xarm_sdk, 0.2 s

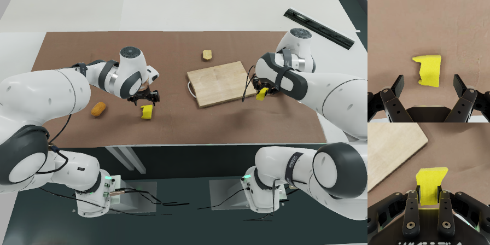R 360 -402 130, -1 1 -100, -37 -93 0, 31. L 343 161 65, -1 0 -100, -3 -100 0, 87. Camera -168 -1 920, 43 -3 -90, -2 -100 2
right.set_servo_cartesian([360.2, -402.2, 130.0, -179.8, 0.8, -21.9])
right.set_gripper_position(298)
left.set_servo_cartesian([342.7, 161.1, 65.1, -180.0, 0.8, -1.9])
left.set_gripper_position(845)

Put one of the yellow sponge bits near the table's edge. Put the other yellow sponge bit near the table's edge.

right.set_servo_cartesian([354.1, -314.6, 131.8, -179.7, -0.1, -18.9])
right.set_gripper_position(0)
left.set_servo_cartesian([342.8, 161.0, 65.2, -179.9, 0.9, -1.9])
left.set_gripper_position(850)
